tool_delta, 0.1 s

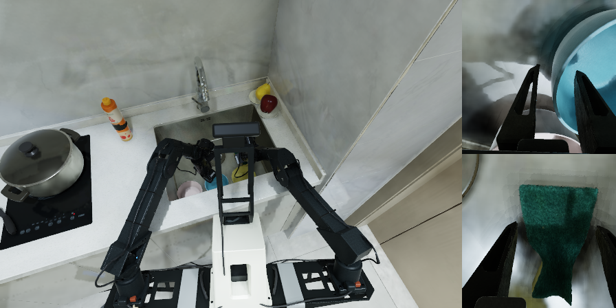R 55 1108 705, -21 84 50, 92 0 39, 63. L -109 1084 571, 17 98 5, 74 -10 -66, 27. Camera 1131, 0 84 54, 100 0 0

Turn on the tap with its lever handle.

R501501499500500500502 L500500498500500500501
